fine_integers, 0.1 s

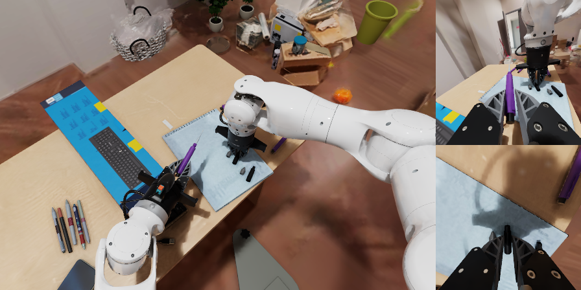R 439 -310 21, 1 1 -100, -91 -42 -1, 13. L 467 -147 130, 47 -84 -27, -88 -43 -18, 14. Camera 155 2 763, 40 -34 -85, -64 -77 0
43855,-30966,2131,-26387,16874,-56,1348,46717,-14651,13031,17505,-12628,14835,1395

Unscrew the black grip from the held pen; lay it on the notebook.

43762,-31033,1941,-26390,16873,-55,2618,46715,-14651,13028,17498,-12632,14842,0
